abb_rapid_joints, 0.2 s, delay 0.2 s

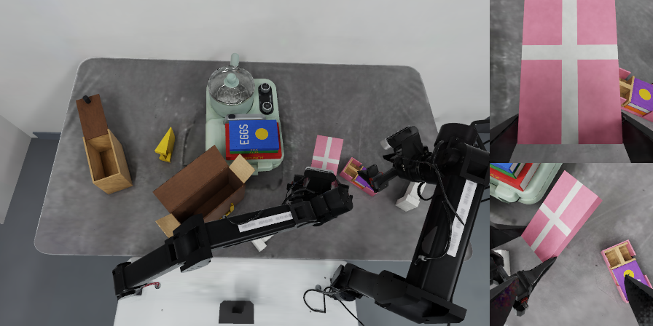R joints -25 79 93 -86 -31 -50, 283 -333 284, 39 32 -86, 53 -85 -8, 85. L joints -72 137 121 -30 -36 -46, 295 -241 142, 73 -34 -59, -27 -94 21, 75. Camera 4 11 941, 39 -3 -92, 2 -100 4
T_ROB_R: MoveAbsJ [-24.8,79.3,93.4,-85.9,-31.2,-49.6], vmax, fine, tool0;
T_ROB_R: g_MoveTo 85.2;
T_ROB_L: MoveAbsJ [-72.1,136.7,120.9,-30.4,-35.7,-46.1], vmax, fine, tool0;
T_ROB_L: g_MoveTo 75.2;

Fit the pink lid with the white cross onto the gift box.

T_ROB_R: MoveAbsJ [2.9,89.7,99.5,-80.9,-7.6,5.7], vmax, fine, tool0;
T_ROB_R: g_MoveTo 86.0;
T_ROB_L: MoveAbsJ [-73.5,139.9,124.2,-30.6,-44.6,-40.9], vmax, fine, tool0;
T_ROB_L: g_MoveTo 33.6;
